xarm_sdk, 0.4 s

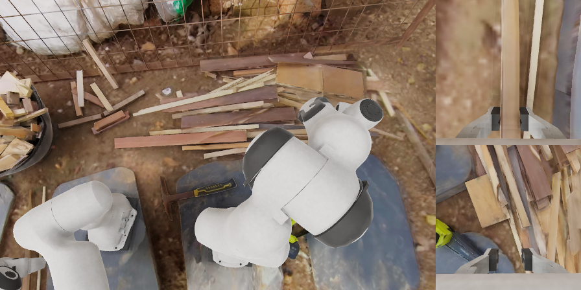R 372 -556 180, 0 -1 -100, 98 -17 0, 31. L -246 547 32, -5 -2 -100, 27 -96 1, 22. Camera 80 -170 1098, 22 3 -97, 12 -99 0
right.set_servo_cartesian([372.4, -556.0, 180.0, -179.9, 0.4, 80.0])
right.set_gripper_position(334)
left.set_servo_cartesian([-245.7, 547.3, 31.8, 179.6, 2.9, 15.8])
left.set_gripper_position(244)

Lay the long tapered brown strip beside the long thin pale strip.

right.set_servo_cartesian([372.4, -556.1, 179.9, -179.9, 0.4, 80.0])
right.set_gripper_position(346)
left.set_servo_cartesian([-227.1, 556.3, 17.0, 180.2, 0.2, 14.6])
left.set_gripper_position(0)
